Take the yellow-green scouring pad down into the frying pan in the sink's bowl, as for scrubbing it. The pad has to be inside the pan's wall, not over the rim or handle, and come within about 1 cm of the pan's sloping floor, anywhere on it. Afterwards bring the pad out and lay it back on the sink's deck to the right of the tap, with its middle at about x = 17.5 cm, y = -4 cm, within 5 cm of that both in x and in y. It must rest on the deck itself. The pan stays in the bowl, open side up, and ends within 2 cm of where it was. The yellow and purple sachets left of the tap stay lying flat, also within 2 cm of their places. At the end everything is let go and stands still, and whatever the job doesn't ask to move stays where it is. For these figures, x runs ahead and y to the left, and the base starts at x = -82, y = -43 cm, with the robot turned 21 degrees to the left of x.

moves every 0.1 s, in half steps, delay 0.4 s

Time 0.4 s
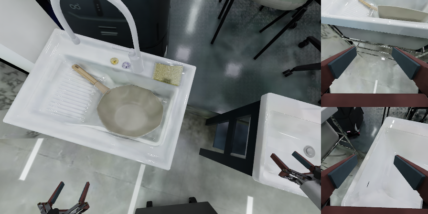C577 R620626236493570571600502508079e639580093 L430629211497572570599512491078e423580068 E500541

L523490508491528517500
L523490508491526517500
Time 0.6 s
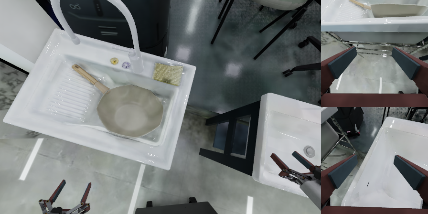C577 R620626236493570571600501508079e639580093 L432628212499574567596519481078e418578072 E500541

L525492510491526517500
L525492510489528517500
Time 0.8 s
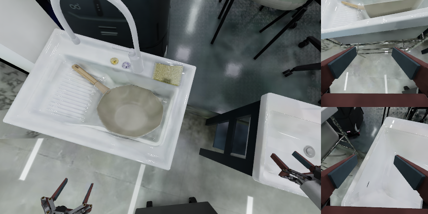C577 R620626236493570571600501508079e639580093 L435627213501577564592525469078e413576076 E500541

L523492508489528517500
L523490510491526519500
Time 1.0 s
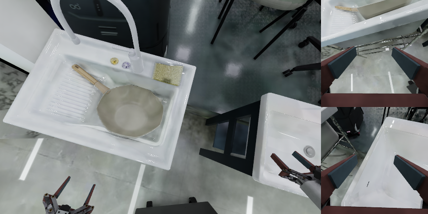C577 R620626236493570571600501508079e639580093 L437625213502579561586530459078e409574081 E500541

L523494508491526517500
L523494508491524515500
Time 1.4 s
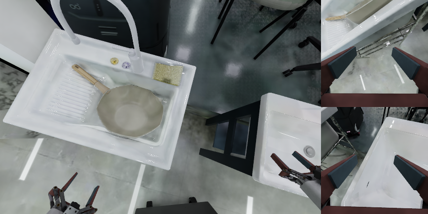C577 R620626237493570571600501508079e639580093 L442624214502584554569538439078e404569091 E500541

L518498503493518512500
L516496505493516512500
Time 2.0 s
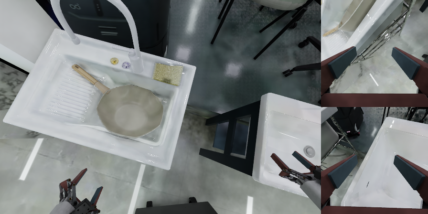C577 R620626237493570571600501508079e639580093 L447623216501588547548541422078e403564102 E500541

L510498505496506504500
L510498503496504504500
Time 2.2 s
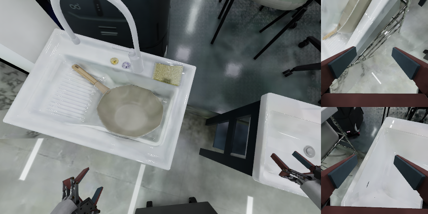C577 R620626237493570571600501508079e639580093 L448623216500589546541542419078e403562105 E500541

L512498503498508506500
L514500503498510506500
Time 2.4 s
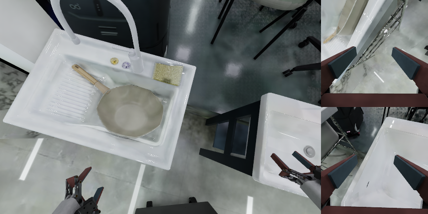C577 R620626237493570571600501508079e639580093 L449623216499590544536542416078e403561107 E500541

L512500503496510506500
L512498503496510506500
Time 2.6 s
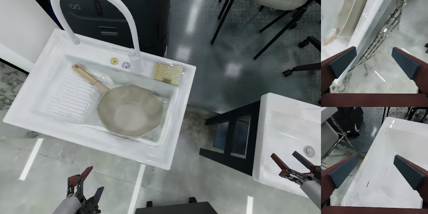C577 R620626237493570571600501508079e639580093 L449623216498590543533541415078e403561109 E500541

L510498503496506504500
L510500503496506504500
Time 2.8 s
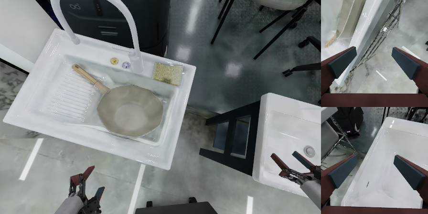C577 R620626237493570571600501508079e639580093 L450623217497590543529541414078e404560110 E500541

L512500505496508506500
L514498503496510506500
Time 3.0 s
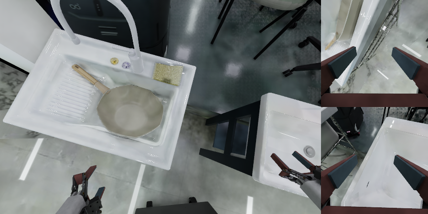C577 R620626237493570571600501508079e639580093 L451623217497591541524541412078e404559112 E500541

L512498503498510506500
L508500503498506504500
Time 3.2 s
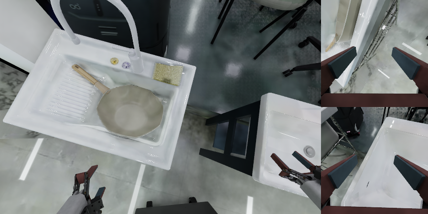C577 R620626237493570571600501508079e639580093 L452623217496592540521540411078e405558114 E500541

L506500502
L506498502
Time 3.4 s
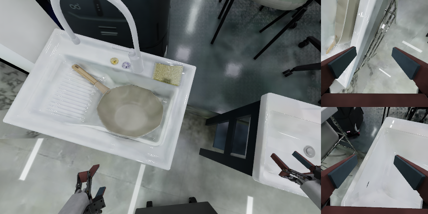C577 R620626237493570571600501508079e639580093 L453623217495592539516539409078e405557115 E500541

L504500500
hold
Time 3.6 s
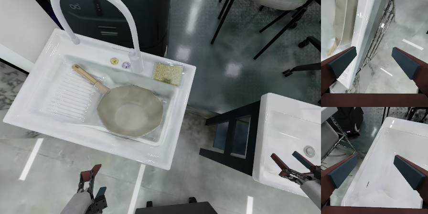C577 R620626237493570571600501508079e639580093 L453623217494592538512539409078e406557116 E500541

hold
hold
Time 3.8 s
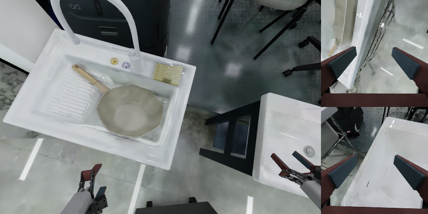C577 R620626237493570571600501508079e639580093 L453623218494592538512539409078e406556117 E500541

hold
hold
B505501498
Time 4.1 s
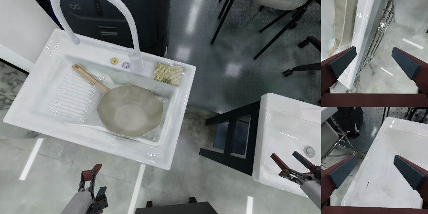C577 R620626237493570571600501508079e639580093 L454623218495592538512538408078e406556117 E500541

B510502495
B514504492
B518505491
B518505489
B519505489
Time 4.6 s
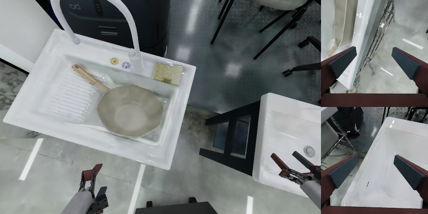C577 R620626237493570571600501508079e639580093 L454623218495592538513538408078e406556118 E500541

B519505489
B519505489
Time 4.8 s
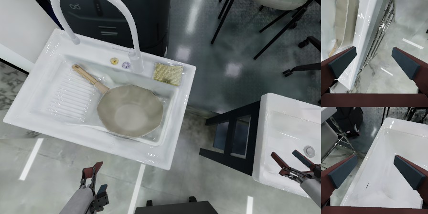C577 R621626238494570571600501507079e639580095 L454623221495592538512538408078e406556121 E500541

B519505489
B518505489
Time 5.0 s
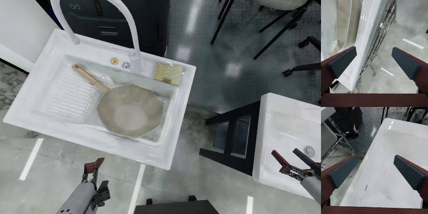C577 R622626240494570571600501506079e638580096 L455623224495592538511538408078e406556124 E500541

B518505489
B518506489
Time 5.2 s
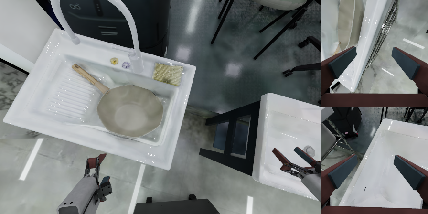C577 R623626242495570571600501505079e638580097 L456623227496592538510538408078e406556128 E500541

B518506489
B519506489
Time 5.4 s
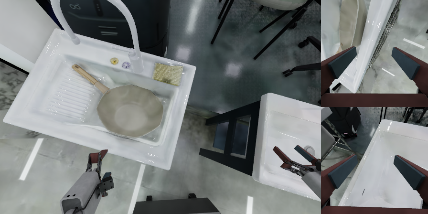C577 R624626243496570571600501504079e638580099 L457623231496592538509538408078e406556132 E500541

B519505488
B519505488
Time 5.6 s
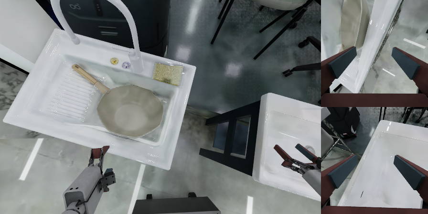C577 R625626244497570571600501503079e637580100 L458623234496592538508538408078e406556136 E500541

B519505489
B518505489
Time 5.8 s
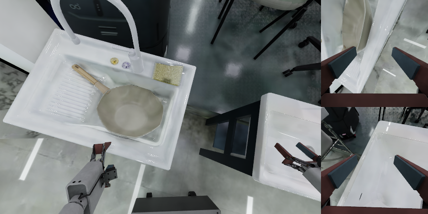C577 R626626246497570571600501502079e637580101 L459623237497592538507538408078e406556139 E500541

B518505489
B518505489
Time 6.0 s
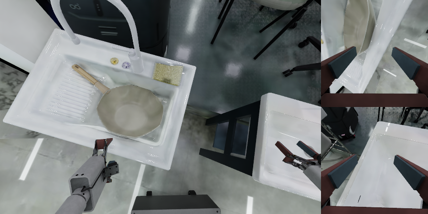C577 R628626247498570571600501501079e637580103 L461623240497592538506538408078e406556143 E500541

B518505489
B519506489
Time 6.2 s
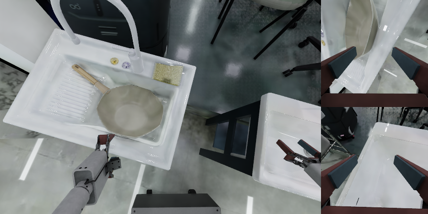C577 R629626249499570571600501500079e636580104 L462623243498592538505538408078e406556147 E500541

B519506489
B519506488
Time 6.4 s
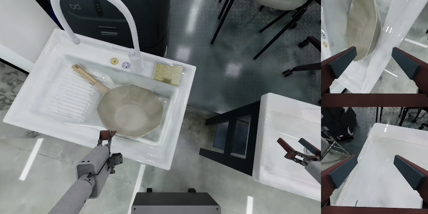C577 R630626250500570571600501499079e636580105 L463623246498592538504538408078e406556151 E500541

B518505488
B518505489
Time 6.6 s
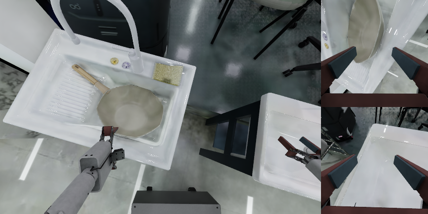C577 R631626252500570571600501498079e636580107 L464623250498592538503538408078e407556155 E500541

B518505489
B518505489
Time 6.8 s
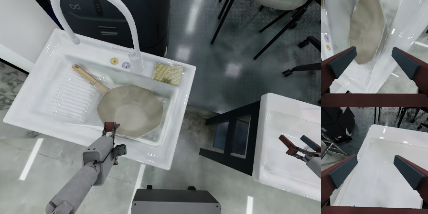C577 R633626253501570571600501497079e636580108 L465623253499592538502538408078e407556158 E500541

B519505489
B519505489
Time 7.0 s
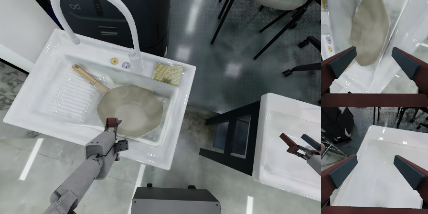C577 R634626254502570571600501496079e635580109 L467623256499592538501538408078e407556162 E500541

B519506489
B518506489
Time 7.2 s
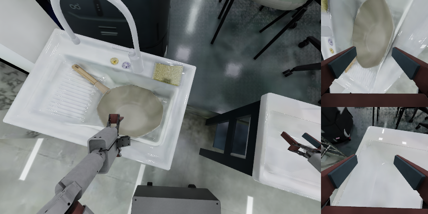C577 R635626256503570571600501495079e635580111 L468623259500592538500538408078e407556166 E500541

B518506489
B518505488
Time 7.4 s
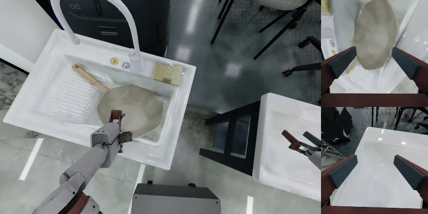C577 R637626257503570571600501494079e635580112 L470623262500592538499538408078e408556170 E500541

B518505488
B519505488
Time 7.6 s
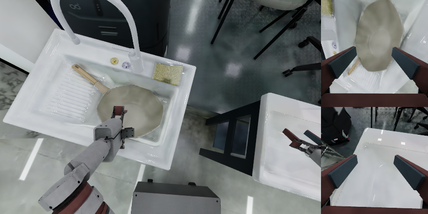C577 R638626259504570571600501493079e635580114 L471623265500592538498538408078e408556173 E500541

B519505489
B519506489
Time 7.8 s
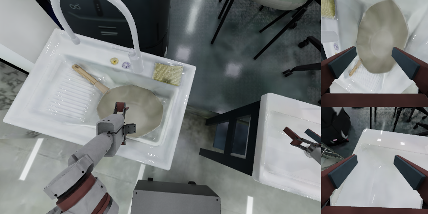C577 R639626260505570571600501492079e635580115 L472623268501592538497538408078e409556177 E500541

B518506489
B518506489
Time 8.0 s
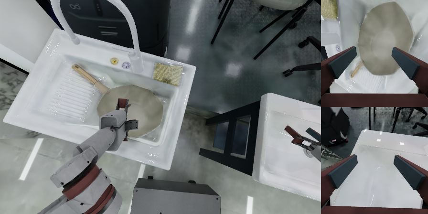C577 R641626261506570571600501491079e634580116 L474623271501592538496538408078e409556181 E500541

B518505489
B518505489
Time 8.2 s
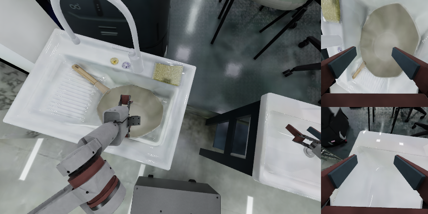C577 R642626262506570571599501490079e634580118 L475623274502592538495538408078e410556185 E500541

B519505489
B519505489
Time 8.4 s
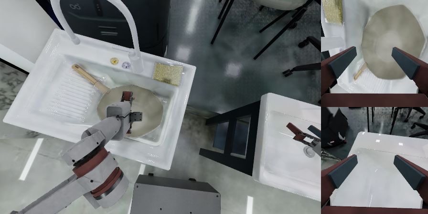C577 R643626264507570571599501489079e634580119 L477623277502592538494538408078e410556188 E500541

B519505488
B518505488
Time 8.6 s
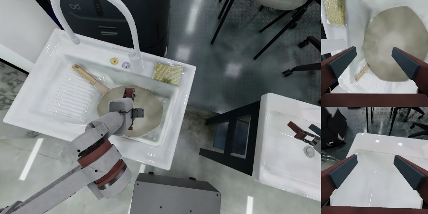C577 R645626265508570571599501488079e634580120 L478623280502592538494538408078e411556192 E500541

B518506488
B518506489
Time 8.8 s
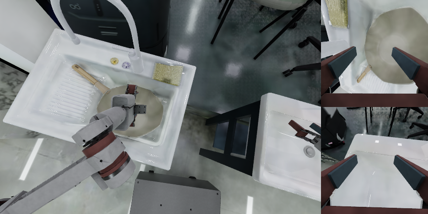C577 R646626266509570571599501487079e634580122 L480623283503592538493538408078e412556196 E500541

B518506489
B518505489
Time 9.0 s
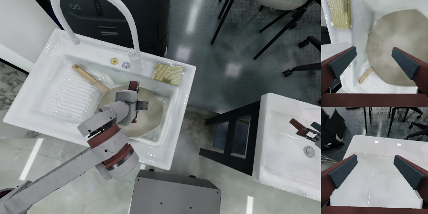C577 R648626268509570571599501485079e634580123 L482623287503592538492538408078e412556199 E500541

B518505489
B518505489
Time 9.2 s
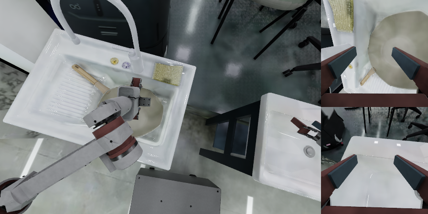C577 R649626269510570571599501484079e634580124 L483623289504592538491538408078e413556203 E500541

B519505489
B519505489
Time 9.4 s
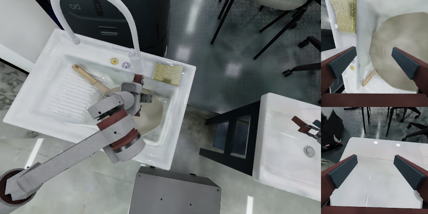C577 R651626270511570571599501483079e634580126 L485623292504592538490538408078e414556207 E500541

B519505489
B519505489
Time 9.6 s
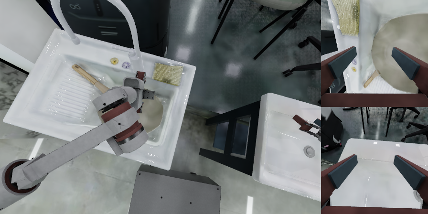C577 R652626271512570571598501482079e634580127 L487623295505592538489538408078e415556210 E500541

B518505489
B518505488
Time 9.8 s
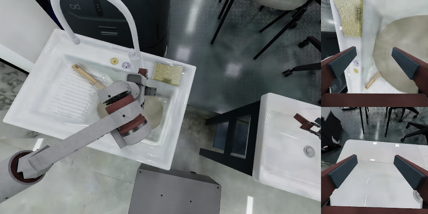C577 R653626272512570570598501481079e633580129 L488623298505592538488538408078e415556214 E500541

B518504489
B518504489
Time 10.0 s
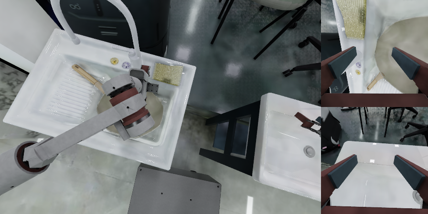C577 R655626274513570570598501480079e633580130 L490623301505592538487538409078e416556218 E500541

B519504488
B519504489
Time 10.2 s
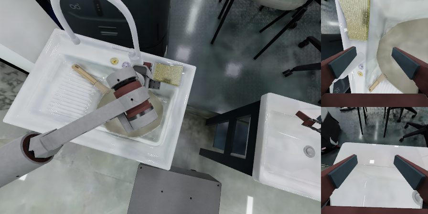C577 R656626275514570570598501479079e633580131 L492623304506592538486538409078e417556222 E500541

B519504489
B519504488
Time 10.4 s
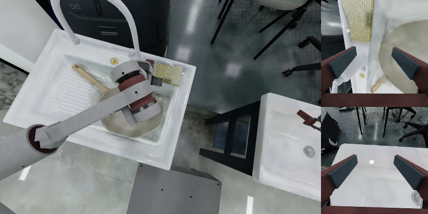C577 R658626276515570570598501478079e633580133 L493623307506592538485538409078e418556225 E500541

B519504489
B514503492
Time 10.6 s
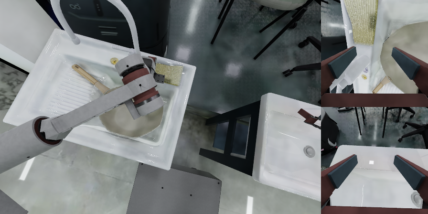C577 R659626277515570570597501477079e633580134 L495623310507592538484538409078e419556229 E500541

B509502495
hold
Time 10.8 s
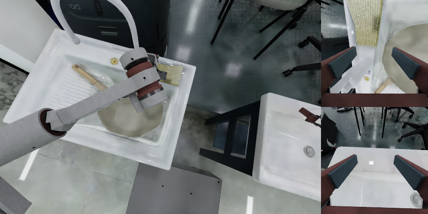C577 R661626278516570570597501476079e633580136 L497623312507592538483538409078e420556232 E500541

hold
hold
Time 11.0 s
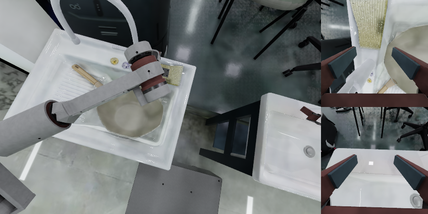C577 R662626279517570569597501475079e633580137 L499623315507592538482538409078e421556236 E500541

hold
hold
